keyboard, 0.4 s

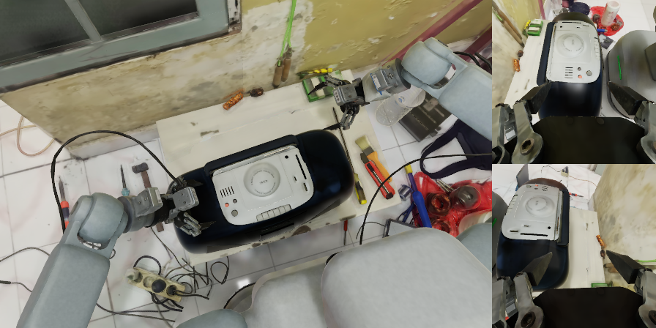R 186 917 378, -69 72 -8, -33 -21 92, 101. L -93 921 134, 64 74 21, 35 -4 -93, 101. Camera 1192, 0 97 25, 100 0 0

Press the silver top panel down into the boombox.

L> a11 r5 w3 x1
